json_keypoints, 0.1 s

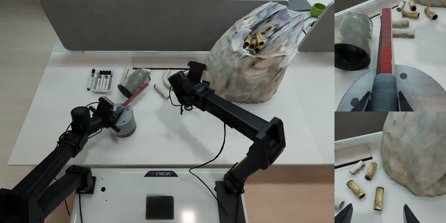R 383 -153 219, 81 -34 -48, -37 -93 3, 49. L 281 183 133, 72 -55 -41, -62 -78 -4, 26. Camera -158 -18 879, 51 -1 -86, 0 -100 1
{"right": {"points": [285.7, -112.9, 276.2, 395.8, -120.9, 217.8, 370.4, -185.3, 219.8]}, "left": {"points": [193.7, 249.5, 182.7, 266.3, 165.4, 132.0, 294.8, 201.4, 133.9]}}

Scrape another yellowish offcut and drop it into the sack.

{"right": {"points": [304.0, -106.0, 212.8, 414.2, -116.1, 153.4, 383.3, -184.1, 154.5]}, "left": {"points": [190.0, 247.8, 175.9, 266.6, 172.0, 122.3, 279.4, 187.4, 122.4]}}
